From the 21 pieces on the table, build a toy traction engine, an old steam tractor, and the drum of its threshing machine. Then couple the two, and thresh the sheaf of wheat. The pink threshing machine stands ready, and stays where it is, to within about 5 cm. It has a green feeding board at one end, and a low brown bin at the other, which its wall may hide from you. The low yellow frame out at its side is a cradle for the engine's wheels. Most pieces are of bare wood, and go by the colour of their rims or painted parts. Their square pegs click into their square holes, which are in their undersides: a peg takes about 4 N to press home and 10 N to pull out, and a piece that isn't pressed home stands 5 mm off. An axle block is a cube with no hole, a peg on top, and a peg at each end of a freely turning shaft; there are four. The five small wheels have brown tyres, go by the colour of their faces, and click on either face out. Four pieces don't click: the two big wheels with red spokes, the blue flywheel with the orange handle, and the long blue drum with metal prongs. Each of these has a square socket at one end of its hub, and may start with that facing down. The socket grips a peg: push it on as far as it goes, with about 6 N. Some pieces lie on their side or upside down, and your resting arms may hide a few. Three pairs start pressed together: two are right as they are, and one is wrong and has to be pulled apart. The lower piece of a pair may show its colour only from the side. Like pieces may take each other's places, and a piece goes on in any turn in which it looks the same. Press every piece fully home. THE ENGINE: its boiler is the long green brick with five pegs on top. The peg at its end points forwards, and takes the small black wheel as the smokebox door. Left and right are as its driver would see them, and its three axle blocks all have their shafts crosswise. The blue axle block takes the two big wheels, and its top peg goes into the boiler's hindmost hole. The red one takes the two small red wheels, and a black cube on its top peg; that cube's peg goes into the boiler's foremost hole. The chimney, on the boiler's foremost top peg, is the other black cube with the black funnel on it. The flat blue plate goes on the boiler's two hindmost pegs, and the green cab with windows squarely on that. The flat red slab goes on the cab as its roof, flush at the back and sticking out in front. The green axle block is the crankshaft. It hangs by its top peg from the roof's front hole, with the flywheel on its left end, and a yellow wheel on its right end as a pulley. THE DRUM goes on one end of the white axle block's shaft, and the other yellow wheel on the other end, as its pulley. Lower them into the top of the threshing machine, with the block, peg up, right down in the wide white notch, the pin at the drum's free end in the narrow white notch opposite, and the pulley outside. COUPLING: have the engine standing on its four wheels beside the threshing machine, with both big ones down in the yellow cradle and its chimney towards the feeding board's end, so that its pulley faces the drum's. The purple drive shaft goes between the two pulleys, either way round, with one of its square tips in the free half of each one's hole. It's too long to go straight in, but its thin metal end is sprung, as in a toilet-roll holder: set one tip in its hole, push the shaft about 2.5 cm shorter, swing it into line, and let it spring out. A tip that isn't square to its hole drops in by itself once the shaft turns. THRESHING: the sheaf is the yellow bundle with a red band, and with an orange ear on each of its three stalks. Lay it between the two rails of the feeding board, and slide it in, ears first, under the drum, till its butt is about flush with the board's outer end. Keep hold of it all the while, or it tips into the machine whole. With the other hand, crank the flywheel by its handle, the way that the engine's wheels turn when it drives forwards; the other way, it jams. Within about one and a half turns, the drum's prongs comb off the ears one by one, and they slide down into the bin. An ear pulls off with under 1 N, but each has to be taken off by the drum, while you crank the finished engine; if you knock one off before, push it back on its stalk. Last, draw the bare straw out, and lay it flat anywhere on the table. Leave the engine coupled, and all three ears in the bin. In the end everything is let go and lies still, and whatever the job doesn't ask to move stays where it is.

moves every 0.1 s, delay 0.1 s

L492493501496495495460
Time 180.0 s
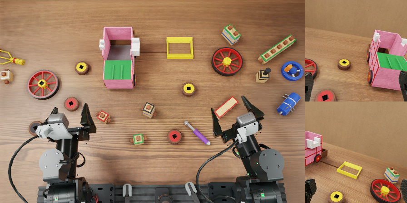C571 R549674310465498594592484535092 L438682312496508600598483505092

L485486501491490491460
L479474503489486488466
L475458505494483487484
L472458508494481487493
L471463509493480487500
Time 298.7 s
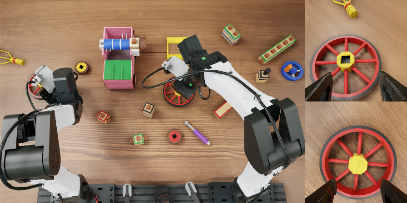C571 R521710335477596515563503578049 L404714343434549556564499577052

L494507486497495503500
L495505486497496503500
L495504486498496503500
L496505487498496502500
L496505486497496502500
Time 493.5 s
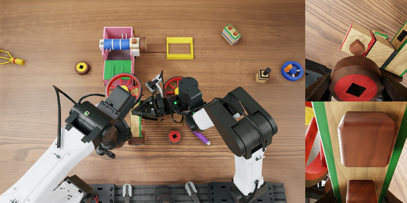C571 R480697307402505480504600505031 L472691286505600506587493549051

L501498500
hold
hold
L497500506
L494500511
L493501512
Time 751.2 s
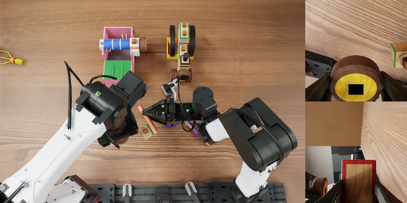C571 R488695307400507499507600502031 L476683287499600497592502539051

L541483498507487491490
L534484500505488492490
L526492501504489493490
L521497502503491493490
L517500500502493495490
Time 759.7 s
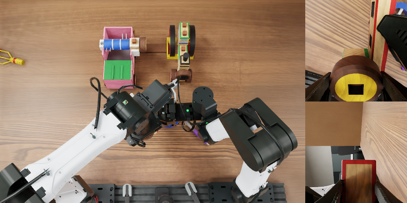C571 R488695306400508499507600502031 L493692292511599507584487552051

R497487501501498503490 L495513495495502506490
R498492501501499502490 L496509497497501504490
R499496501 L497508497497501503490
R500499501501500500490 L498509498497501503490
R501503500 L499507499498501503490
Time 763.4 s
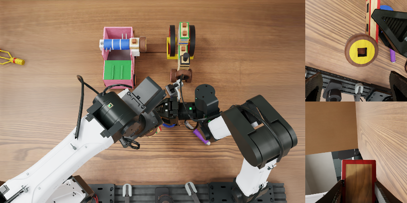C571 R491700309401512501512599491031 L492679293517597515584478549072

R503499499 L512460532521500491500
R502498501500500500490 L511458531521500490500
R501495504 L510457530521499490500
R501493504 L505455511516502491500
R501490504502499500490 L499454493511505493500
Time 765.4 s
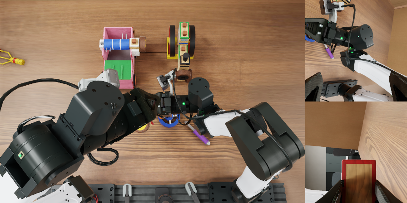C571 R485690311400509500509599513031 L496635294555566551567429521072

R497491501503500501490 L499491501
R499495501 L499497500
hold
hold
R500502500
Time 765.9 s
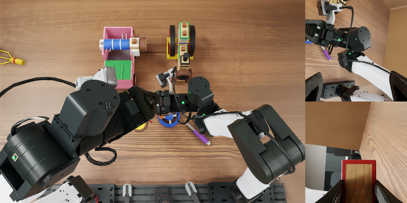C571 R484686312400507501507598517031 L496632295556564552566427519072

hold
hold
hold
R501494511502503499490
R502487522503506498490
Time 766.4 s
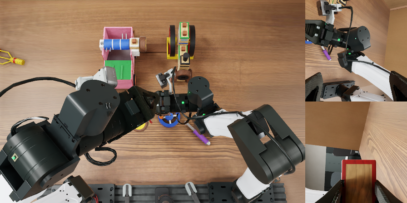C571 R484687312400508501508598516031 L496632295556564552566427519073

R503479530506508498490
R504475534508510498490
R509474538508512497490
R513474540509514495490
R516471541510514494490
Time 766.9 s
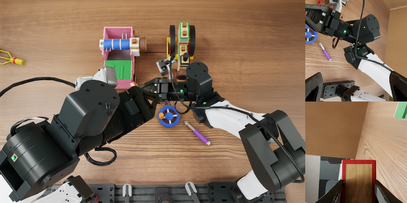C571 R484680322401514510515597517031 L496632295556564552566427519073

R513477531510511496490
R517476529511511495490
R522478529508513492490
R524476531509514492490
R529470530513514491490
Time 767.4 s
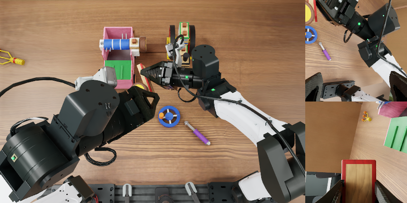C571 R489672333406523525528594520031 L496632295556564552566427519073

R534473528512515488490
R530479523511513490490
R533480521512513488490
R539484518510513485490
R534487516509511488490
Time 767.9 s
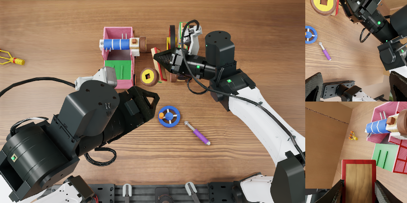C571 R500665340416534541546586522031 L496632295556564552566427519073

R536485514511511487490
R541490510508512484490
R535493509507510487490
R537493509509510485490
R541498504506510483490
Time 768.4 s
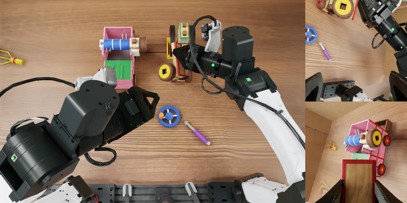C571 R514661342429545554564574521031 L496632295556564552566427519073

R537500504505508485490
R535498504506507486490 L507511508497500504519
R535502502505507485490 L513523516494500508519
R538506499503507484490 L518532522492499511509
R539509498503507483490 L519538523491500512500
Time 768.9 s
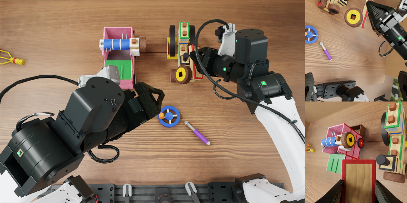C571 R527663341445556561579560517031 L498635297554567550568430521091

R540512496502507482490 L519540522490500512500
R539515495501507482490 L516537520491500511500
R540522493499506482490 L515538519492500511500
R540529490496506482490 L514539518492500512500
R540535488494506482490 L513539517492501512500
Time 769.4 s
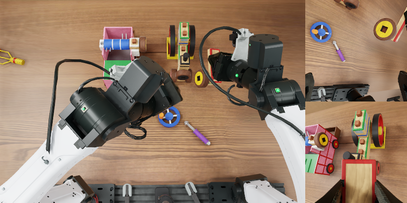C571 R540664338462564567590541512031 L506652304542582539578445531091

R539537486494505481490 L512541516492501512500
R539538485494505481490 L511542515492501512500
R539539484493504481490 L510542515492501511500
R538542483492504482490 L508542513492501511500
R537544482491504483490 L507542512492501511500
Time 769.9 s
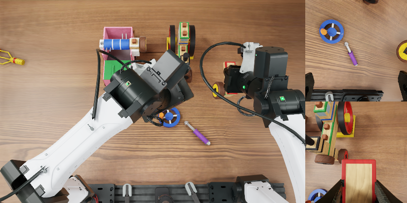C571 R553674333481573565598520506031 L511668309529592527585462536091

R536546480490503483490 L507542511493501511500
R527536485492503487490 L504531509495501508500
R517524490495502492490 L502533508495501508500
R510515495497502496490 L502537508494501509500
R508513496498502498490 L503545508493501511500
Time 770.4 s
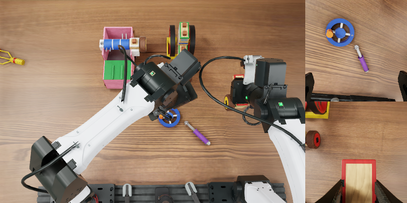C571 R562684328494580560600504504031 L513682311519597517589476538091

R507513497497502499490 L502549507492501511500
R506513496497502499490 L501548507493501510500
R504511497497502500490 L500544506494501509500
R503508498 L498535504496501508500
R502505500 L497531502497501506500
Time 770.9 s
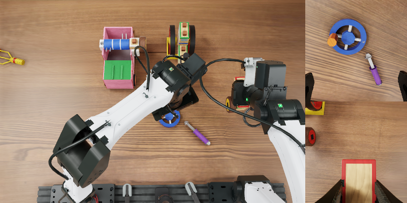C571 R564686327496581559600502503031 L514699312507600506592491539091

R500503500 L496528502498501505500
R499503500 L494531500498501506500
R500503500 L491533497497501507500
R500502500 L490532496496501508500
L490529496497501507500
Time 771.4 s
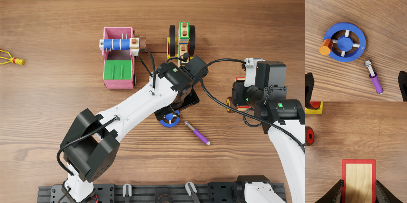C571 R564687327497581558600502502031 L516705314507600506592492539091

L491527496497501507500
L490526496497500507500
L490527496497501507500
L490527496497501506500
L490524495497501506500
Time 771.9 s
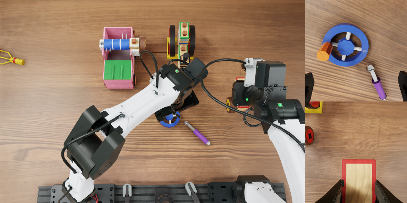C571 R564687327497581558600502502031 L516709314505600504592494539091

L490521495498500506500
L490518496498500506500
L490518495498500506500
L490517496498500506500
L490517496498500506500
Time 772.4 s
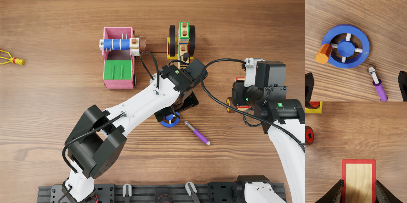C571 R564687327497581558600502502031 L515710314505600504592494539091

L491514497498500505500
L495509498499500503500
L497503500
hold
hold
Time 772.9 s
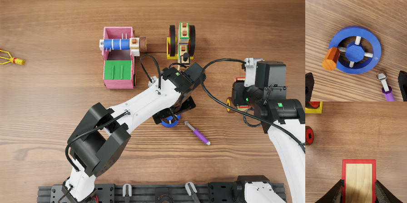C571 R564687327497581558600502502031 L513714312500600502592499539091

hold
L499510501
L499519502
L497517500
L496517500
L497515502500499501500
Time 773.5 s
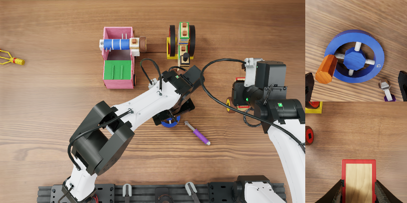C571 R564687327497581558600502502031 L513719313500600502592499539091

L497513502
L496512500
L498510501
L499509501
L498508501
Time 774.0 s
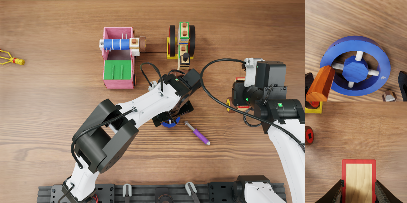C571 R564687327497581558600502502031 L513724313500600503592499539091

L498508501
L499509501
L498509501
L498506500
L498503500
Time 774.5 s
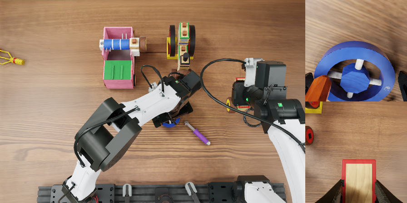C571 R564687327497581558600502502031 L513728313499600503592500539091

hold
hold
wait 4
L499500501500499500460
L500500501500499500460
L500500500500499500460
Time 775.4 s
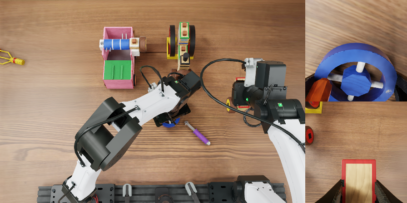C571 R564687327497581558600502502031 L512728313499600502592500539077

L500500500500500500460
L500500500500500500460
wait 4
R491501504502493495490 L499492500
R482502508504487491490 L498484499
R477504510506482487490 L495470503
R476507508505480484490 L491457506
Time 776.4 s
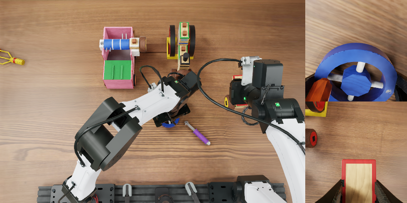C571 R561686329495579561600500508031 L511728312497600501592502539077

R485511502502486486490 L498457512503500496490
R487513500502487487490 L497452518507501493490
R487513500503487487490 L488452517506503493490
R485512500503487486490 L481454515505503494490
R483513499503487486490 L476458514505503495490
